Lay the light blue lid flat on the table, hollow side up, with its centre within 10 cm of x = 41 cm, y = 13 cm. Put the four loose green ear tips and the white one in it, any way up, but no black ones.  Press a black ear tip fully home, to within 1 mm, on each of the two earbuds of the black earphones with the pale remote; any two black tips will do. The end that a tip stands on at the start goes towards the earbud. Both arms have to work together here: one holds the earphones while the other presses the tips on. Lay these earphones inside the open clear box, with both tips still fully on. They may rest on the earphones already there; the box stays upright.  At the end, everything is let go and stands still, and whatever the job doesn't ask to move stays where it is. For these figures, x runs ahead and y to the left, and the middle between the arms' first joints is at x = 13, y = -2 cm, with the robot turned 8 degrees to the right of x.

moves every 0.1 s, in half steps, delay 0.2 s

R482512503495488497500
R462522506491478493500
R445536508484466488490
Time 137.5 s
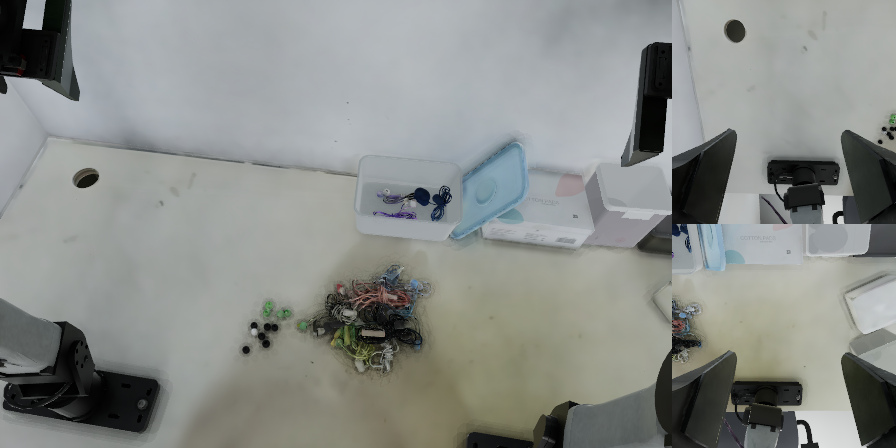C558 R586596336507588546599499488087 L409598363505588547599501488087

R439540509482458485490
R445542510481458481488
R449544512481456479494
R453548513479456479491
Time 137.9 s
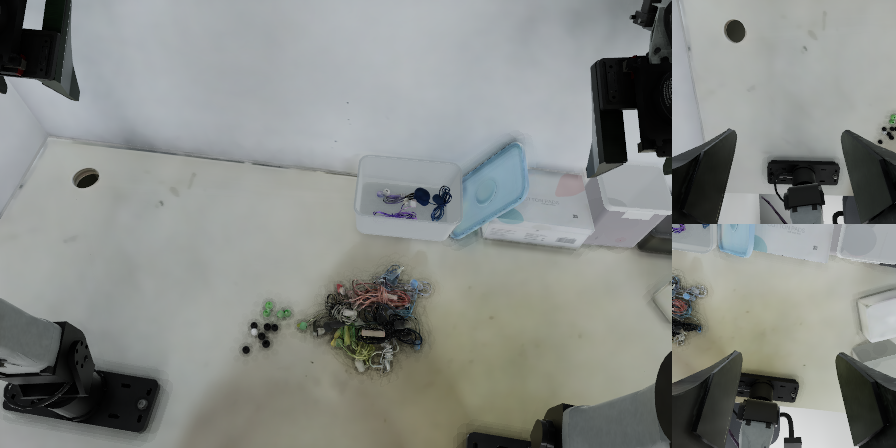C558 R576601338501591541600496506076 L409598363505588547599501488087

R457546512479456479494
R459544512479456479491
R461544510479456479494
R465546507478454477491
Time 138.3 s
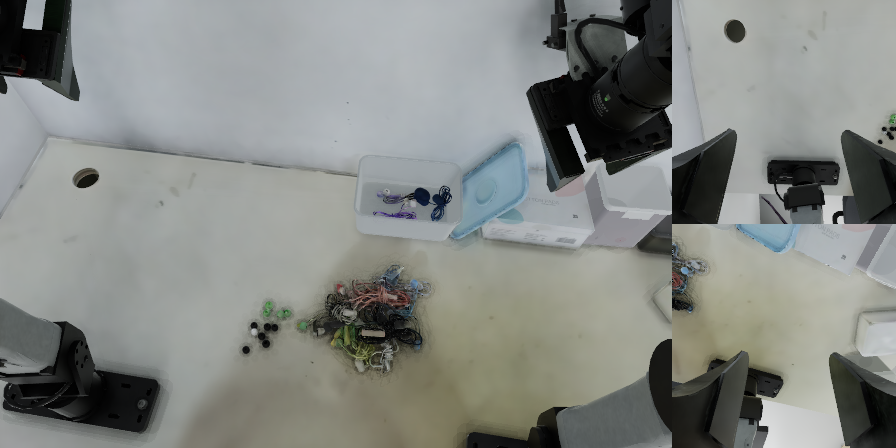C558 R566607340499595532595491531065 L409598363505588547599501488087

R466546505476454477494
R463552508476452477491
R457558510476452477494
R457564512476452477491
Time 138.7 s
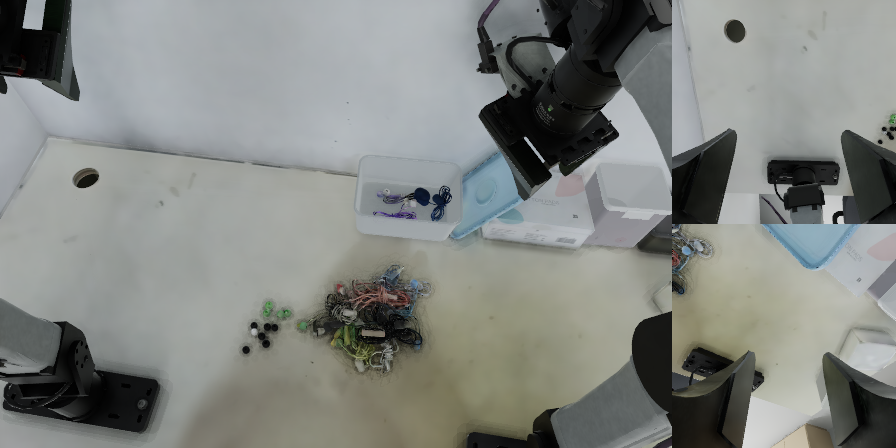C558 R557615343500598522582487556053 L409598363505588547599501488087

R460566514476452477494
R468566517476452477491
R476564518476450477494
R484560516476450477491
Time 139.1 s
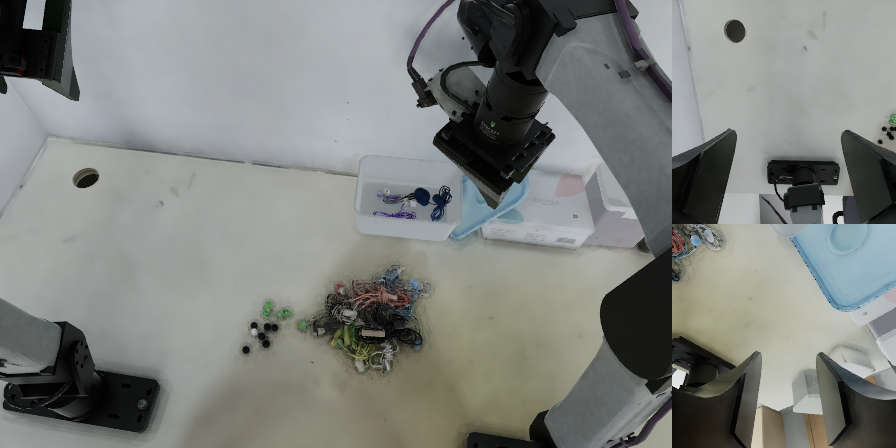C558 R548624346504599512565488575042 L409598363505588547599501488087

R488558516478450477494
R490556516478448477491
R492554515477448479494
R499536508481460483500
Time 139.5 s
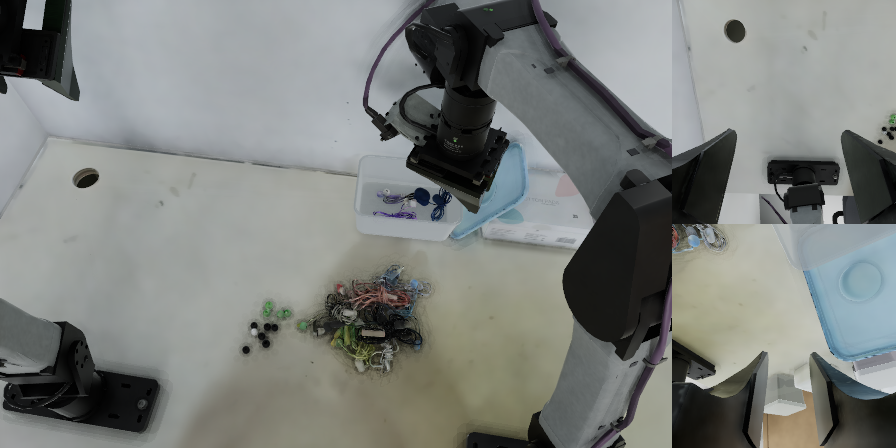C558 R544633349509599505548492588033 L409598363505588547599501488087

R503532510483462482494
R503526510486464484494
R503526510486464484500
R507524509488474486495
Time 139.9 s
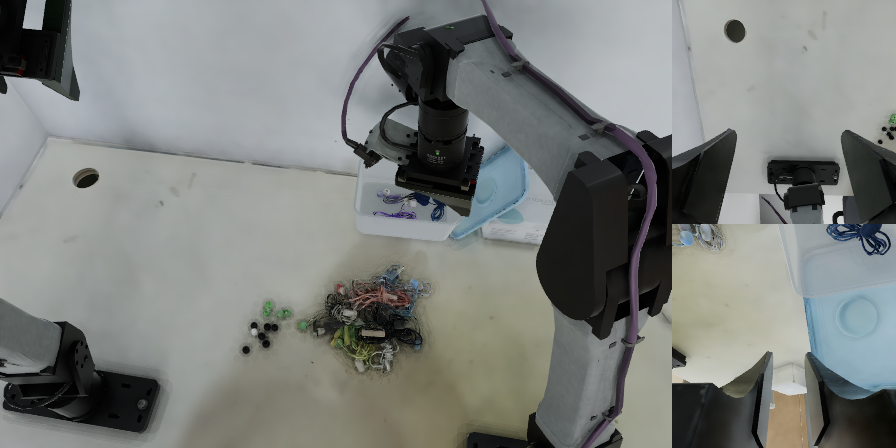C558 R542641351515599499528497596023 L409598363505588547599501488087

R511518508492482489500
R515514506495488491500
R517516504495492491500
R520520501493494491500
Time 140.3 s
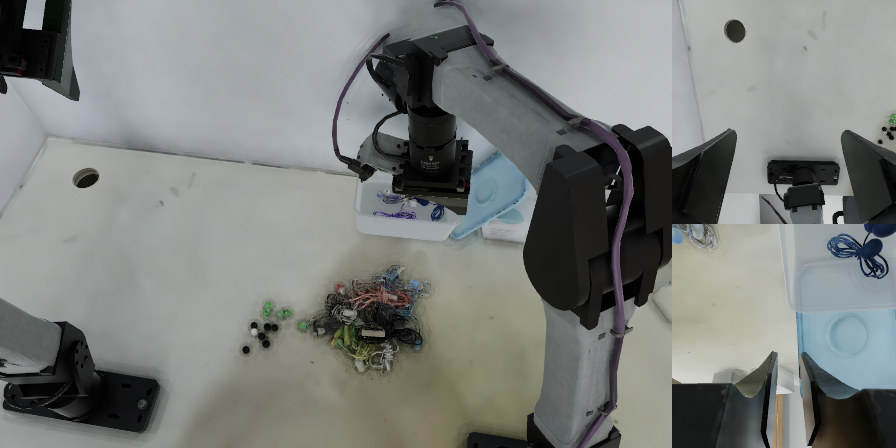C558 R541644353517598498518499598018 L409598363505588547599501488087

R522524497490494489500
R521524495488496490500
R523520491488498490500
R523514489488498490500
